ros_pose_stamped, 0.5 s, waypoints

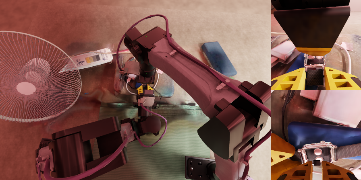R 344 -13 44, -2 -2 -100, 100 -9 -2, 7. L 306 -12 26, 99 7 -9, 7 -100 -1, 20. Camera 153 1 544, 26 5 -96, 11 -99 -3
right_pose: {position: {x: 0.3440, y: -0.0134, z: 0.0441}, orientation: {x: 0.738, y: 0.675, z: -0.014, w: 0.002}}
right_gripper: {position: 0.0074}
left_pose: {position: {x: 0.3062, y: -0.0121, z: 0.0263}, orientation: {x: -0.738, y: -0.021, z: -0.674, w: 0.029}}
left_gripper: {position: 0.0198}

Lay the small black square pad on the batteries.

right_pose: {position: {x: 0.3463, y: -0.0114, z: 0.0404}, orientation: {x: 0.737, y: 0.676, z: -0.006, w: 0.003}}
right_gripper: {position: 0.0034}
left_pose: {position: {x: 0.3063, y: -0.0121, z: 0.0263}, orientation: {x: -0.738, y: -0.020, z: -0.674, w: 0.029}}
left_gripper: {position: 0.0152}
